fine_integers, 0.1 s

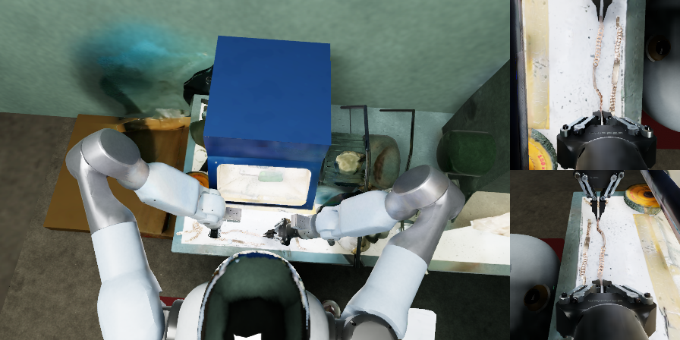R 316 -31 12, 0 64 -76, 100 -1 0, 5. L 314 138 17, 0 -1 -100, -100 0 0, 5. Camera 17 8 1299, 39 1 -92, 7 -100 2
31563,-3098,1183,-18249,-18054,-6635,534,31436,13805,1738,22148,-22161,89,488

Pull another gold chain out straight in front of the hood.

31602,-3132,1267,-18165,-18113,-6600,1802,31648,14049,1837,22110,-22342,43,1770
